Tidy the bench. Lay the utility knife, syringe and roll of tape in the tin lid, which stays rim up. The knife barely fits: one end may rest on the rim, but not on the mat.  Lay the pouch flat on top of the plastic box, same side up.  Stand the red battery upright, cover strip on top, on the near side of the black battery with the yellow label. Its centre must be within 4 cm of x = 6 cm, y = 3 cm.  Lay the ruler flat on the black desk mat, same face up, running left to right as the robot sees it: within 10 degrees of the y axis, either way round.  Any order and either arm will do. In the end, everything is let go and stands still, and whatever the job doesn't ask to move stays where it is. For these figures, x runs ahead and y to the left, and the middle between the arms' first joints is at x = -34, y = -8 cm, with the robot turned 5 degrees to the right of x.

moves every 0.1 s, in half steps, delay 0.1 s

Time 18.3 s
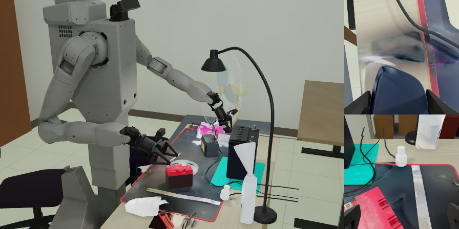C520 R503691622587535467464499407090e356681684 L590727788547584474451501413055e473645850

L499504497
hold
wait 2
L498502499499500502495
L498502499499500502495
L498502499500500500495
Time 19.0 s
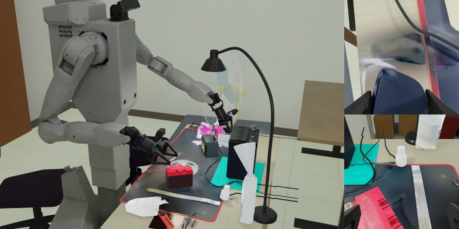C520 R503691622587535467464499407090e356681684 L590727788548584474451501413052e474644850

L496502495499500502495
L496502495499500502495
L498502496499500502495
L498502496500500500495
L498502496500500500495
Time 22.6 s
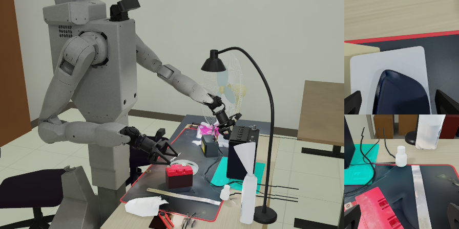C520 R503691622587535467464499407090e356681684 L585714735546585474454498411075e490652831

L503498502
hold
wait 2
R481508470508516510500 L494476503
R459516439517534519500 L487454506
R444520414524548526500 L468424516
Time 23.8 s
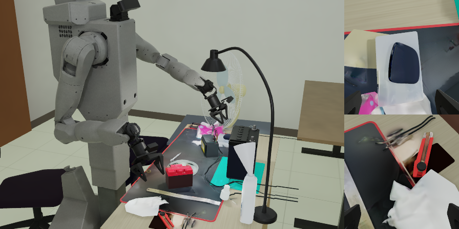C520 R483699595545570444420504441090e374685689 L572688744549583474454499411075e487637847

R470510445512524519500e492510391 L469490517
R474506457507516516500e498506429 L482504503e501482510
R497496482 L493502496e505490503
R502496497
R502502504 L507490500
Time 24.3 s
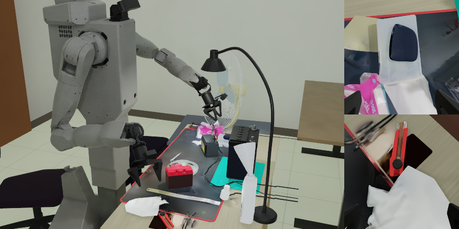C520 R479700587532576444413500450090e374687675 L566690746546585475454499411075e485632852

R502502504 L504494498
R502502504
hold
hold
hold
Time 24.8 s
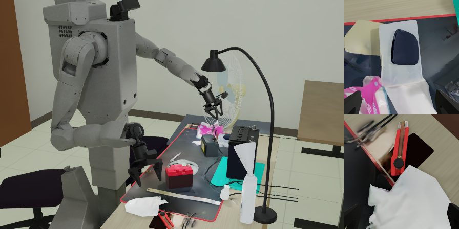C520 R479701588532576444413500450090e376688673 L567688746547584475454499411075e486631852

hold
R514518476500502500493
R530538453500506500493
R551558421498510499484
R563562400497514498488
R564564391497514498481e590508442
R565562394497514498488e594502446
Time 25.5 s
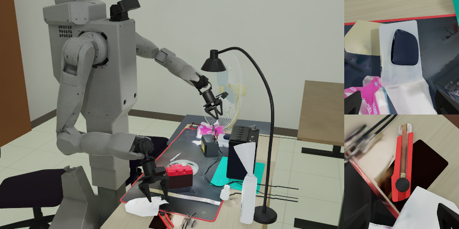C520 R491717572528577443410500456062e386689665 L567688746547584475454499411075e486631852

R546554422498510499495
R531548451
R510526471
R499516483
R500508493e508500507
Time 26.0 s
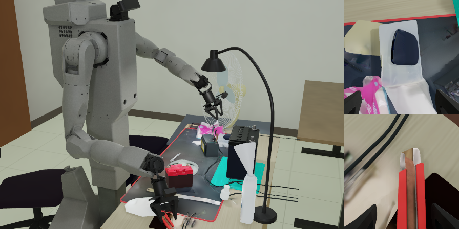C520 R498727561526577442409501459056e397689658 L567688746547584475454499411075e486631852

R500508496e508502510
R498508496498504499460
R497508498500502500460
R493506496499502502460
R492504493499502502472
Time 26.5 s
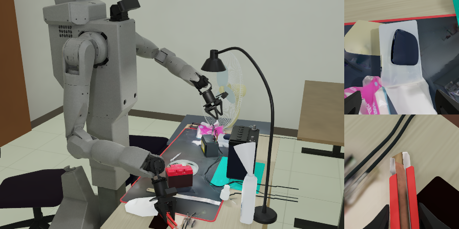C520 R499727561528576441409501459030e398689658 L567688746547584475454499411075e486631852

R494504494499502502472
R494504494499502502472
R493504496
R495504497
R495504497
R495504497
R497504498
R497504498
R497504498
R497504498
R496504500
R496504500
R497504498
R497504498
R496504500
R498472496
R499440495
R501406531500484500490
R514384575499468495490
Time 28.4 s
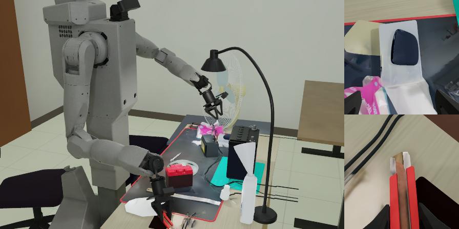C520 R495720560525577441409497459030e394689658 L567688746547584475454499411075e486631852

R513402619500450493490
R499436636501442498490
R487448643499436502490e337454394
R486436650495430501490e339434363
R494430680496418500490e348416348
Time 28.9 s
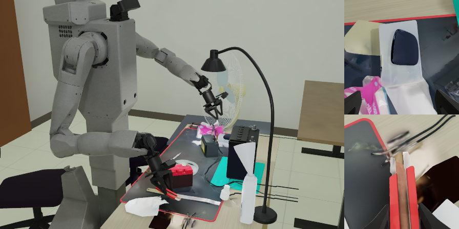C520 R496706585545577454429500430030e376685650 L567688746547584475454499411075e486631852

R498432715501406498490e364402334
R493446740500400500490e381386320
R486456759502392501490e403372306
R486472780502386501490e436362290
R485488797502378501490e474360285
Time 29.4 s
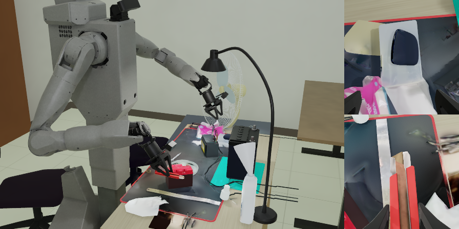C520 R499699607559576472458499409030e362676632 L567688746547584475454499411075e486631852

R484518806503372502490e515364286
R484546811502366504490e553378299
R483556780501376503490e574396323
R480560739499388502490e586416354
R474546666498418503490e570434390
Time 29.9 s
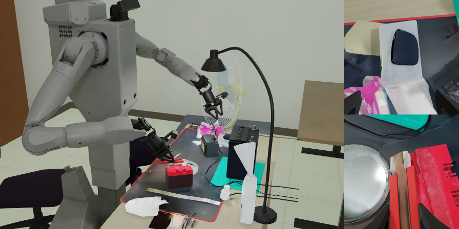C520 R502703645565575507508502400030e363664611 L567688746547584475454499411075e486631852

R476530600496444502490e549452425
R487512546497468501490e529468455
R504490505499492497490
R513480494499500495490
R502488513
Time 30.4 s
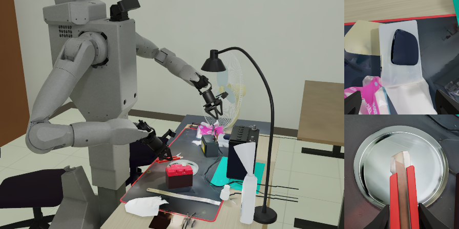C520 R499709659560577523536500407030e370657598 L567688746547584475454499411075e486631852

R500490516
R502488513
R502490508
R500494507
R501498503
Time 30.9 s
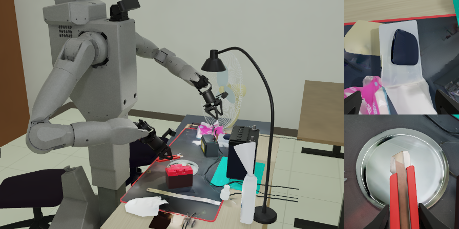C520 R499708661559577524538500407030e371657599 L567688746547584475454499411075e486631852

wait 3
R524512510
R548528521
R577544531
R592554533e589552538
R567554521e568530522
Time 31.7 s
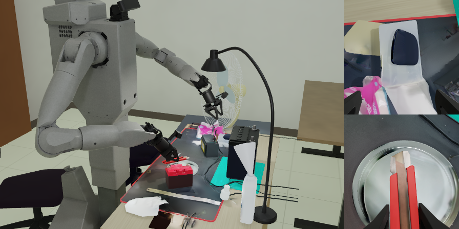C520 R510716667559576526539501408030e379664604 L567688746547584475454499411075e486631852

R541548506
R518530490
R503522495
R497518501
R497514501e507492488
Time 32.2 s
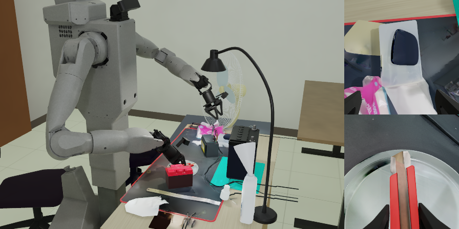C520 R515723668560576525538500408030e387668606 L567688746547584475454499411075e486631852

R499510497500502500514e508490486
R500504496500502500511
R505500484498502499510
R502502489
R500504493
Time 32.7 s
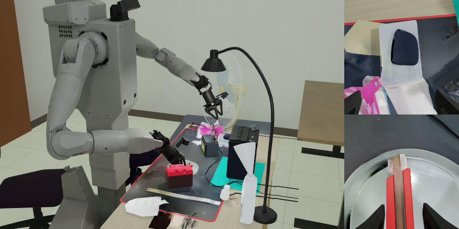C520 R515724670560575526538501408039e388667605 L567688746547584475454499411075e486631852

R499506495
R499504495
R499502497
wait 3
R488468500499498502500
R478434501499494502500
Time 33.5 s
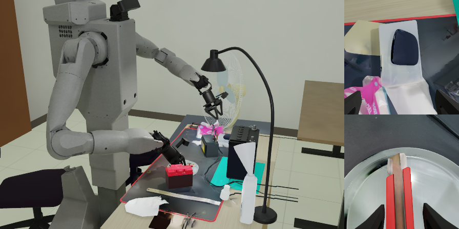C520 R515723669560576525538501408040e389665603 L567688746547584475454499411075e486631852

R469432540500468504500
R462454580499446506500
R465470598497434510500e586456449
R477468598496432507500e606458458
R484484606496430507500e622468474
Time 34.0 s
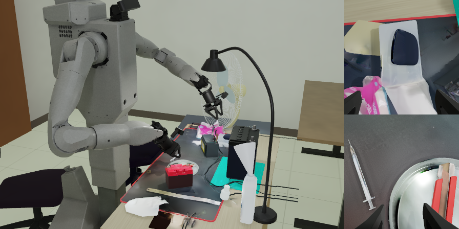C520 R507714683544578544567504426040e396660597 L567688746547584475454499411075e486631852

R483502620496426507500e637478492
R492530604496442507500e617494511
R506550587498460503500e597510525
R516534556500478500500e564510521
R517506522501494498500
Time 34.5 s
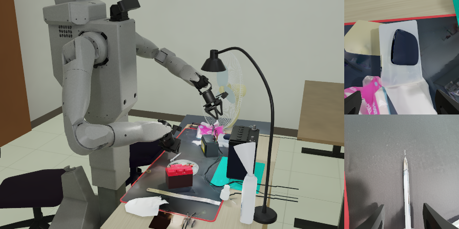C520 R505721701524581554587506451040e412658596 L567688746547584475454499411075e486631852

R511490502
hold
hold
R498498503
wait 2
R505520508
R511542513
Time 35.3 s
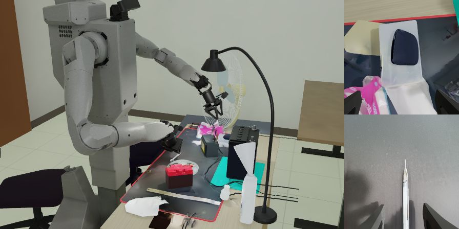C520 R506720701526580554587505451040e415659598 L567688746547584475454499411075e486631852

R506540510
R499520513
R498510508
R498512503
R499510502500502500495
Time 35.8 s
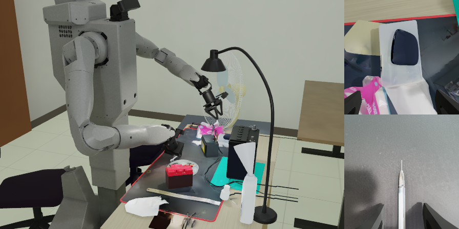C520 R508725702526580554587505451040e417660600 L567688746547584475454499411075e486631852

R496506502499502502495e505496499
R496504502499500502490e506496497
R495506501497498501490
R500506500498500499490
R500506500498502499490
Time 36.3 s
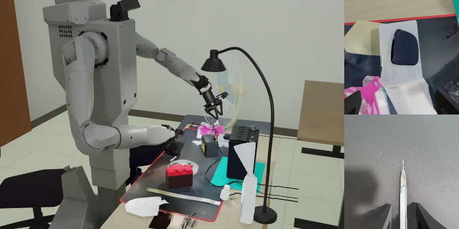C520 R507726703525580555587506451023e417660600 L567688746547584475454499411075e486631852

R501504498498502499490
R501504498498500499491
R501504498498500499493
R500504496498500499495
R503504495498502499495
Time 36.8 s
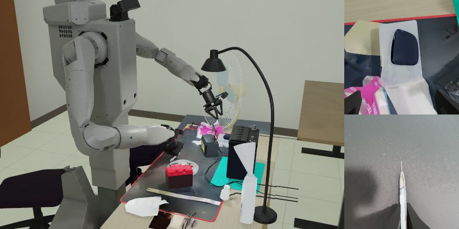C520 R507726703525580555587506451006e417660600 L567688746547584475454499411075e486631852

R503504495498502499495
R503504495
R503504495498500499505
R503504495
R503504495
R501504494
R503504495
R503504495
R503504495
R501504494
R501504494
R503504495
R502504497
R503504495
R503504495
R500478488
R500452481498504499500
R506436450495520497500
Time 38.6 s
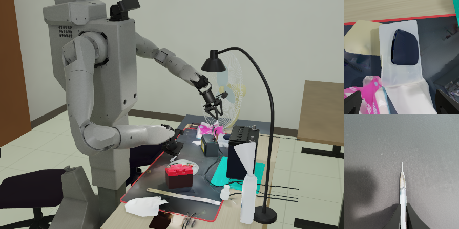C520 R507724702526581553586505450006e414660599 L567688746547584475454499411075e486631852

R518430418492536490500
R516464398487544490500
R501500403490546494500
R500512409490546494500e440506499
R506508411490546494500e451506504
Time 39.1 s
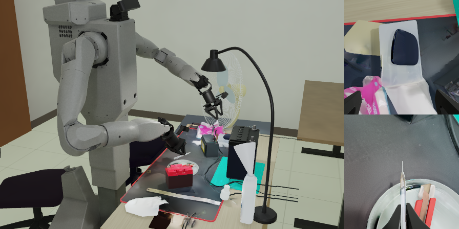C520 R516714678552580529562488422006e404658595 L567688746547584475454499411075e486631852

R509516429494536494500
R517526440495526492500
R502546478500510500500
R495550497e508496495
R500528507e515492490
